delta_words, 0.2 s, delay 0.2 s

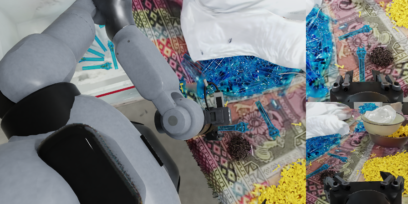R 333 848 -133, 50 57 66, 79 2 -62, 90. L 211 935 102, 50 87 3, 5 0 -100, 47. Camera 1010, 0 98 19, 100 0 0

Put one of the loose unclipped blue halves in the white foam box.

L right 21 down 40 away 2 tipaway 0 close 8
